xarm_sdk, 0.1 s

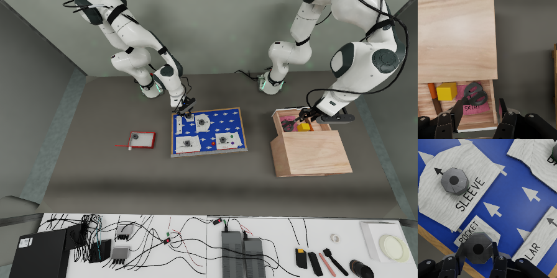R 335 -152 171, 16 13 -98, 68 -73 1, 39. L 502 504 396, 0 0 -100, 0 -100 0, 53. Camera 833 38 1054, -33 -4 -94, 0 100 -4
right.set_servo_cartesian([334.9, -152.0, 170.8, 179.3, -12.0, 43.3])
right.set_gripper_position(369)
left.set_servo_cartesian([501.6, 504.2, 396.3, -180.0, 0.0, -0.3])
left.set_gripper_position(504)

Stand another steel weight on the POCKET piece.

right.set_servo_cartesian([339.1, -145.9, 169.7, 180.0, -12.1, 42.9])
right.set_gripper_position(0)
left.set_gripper_position(498)
